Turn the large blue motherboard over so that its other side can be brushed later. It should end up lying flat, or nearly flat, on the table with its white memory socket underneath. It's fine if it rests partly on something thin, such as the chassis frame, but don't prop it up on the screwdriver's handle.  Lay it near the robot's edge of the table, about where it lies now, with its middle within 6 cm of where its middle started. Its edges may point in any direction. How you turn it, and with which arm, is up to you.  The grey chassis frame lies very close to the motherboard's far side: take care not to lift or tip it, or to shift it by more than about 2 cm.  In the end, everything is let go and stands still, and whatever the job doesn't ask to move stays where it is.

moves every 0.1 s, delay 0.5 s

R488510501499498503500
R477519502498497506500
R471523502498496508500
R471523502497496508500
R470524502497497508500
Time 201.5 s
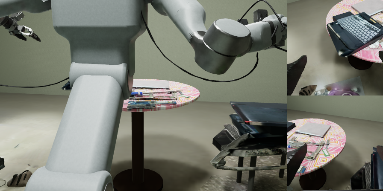C515 R591522549481527594598499520101e544516413 L368521589542557570585502448101e351498447

R471523502497497508500
R471524501497498509500
R471524501497498509500
R471524501497498509500
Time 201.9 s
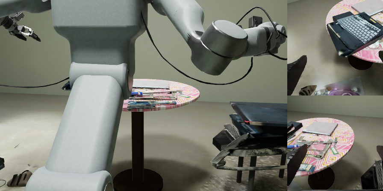C515 R581530550474527593597509524101e542516413 L368521589542557570585502448101e351498447

R471523501497498509500
R471523501497499510500
R472522501497499510500
R471522501497500510500
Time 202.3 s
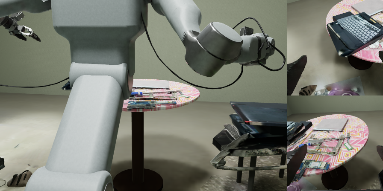C515 R570539551468527591594522527101e538517412 L368521589542557570585502448101e351498447

R471523501497500510500
R471523501497500511500e494499498
R472523501497501511500e497497497
R471524499497501512500
